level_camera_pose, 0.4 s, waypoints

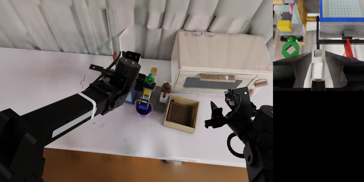R 264 571 273, -18 50 85, -98 0 -21, 48. L -6 621 407, 23 65 72, -95 1 30, 28. Camera 822, 0 87 48, 100 0 0
R566643318482550585402500479048 L499655352523565572405501530028

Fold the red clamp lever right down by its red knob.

L499656352523566572405500530030
